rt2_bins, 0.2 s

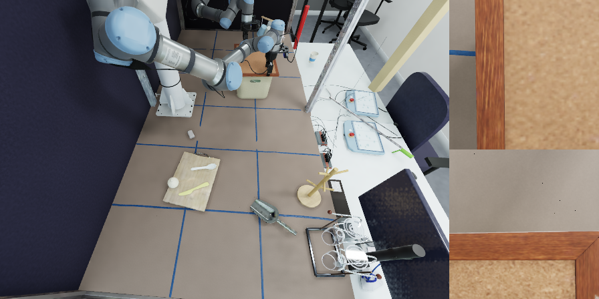R 651 107 237, 0 11 -99, 3 -99 -11, 88. L 493 411 245, 0 -11 -99, 5 -99 11, 88. Camera 425 -1094 1037, -3 56 -83, 100 6 0

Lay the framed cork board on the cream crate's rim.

0 128 129 125 128 128 128 0 128 129 126 128 128 128 0
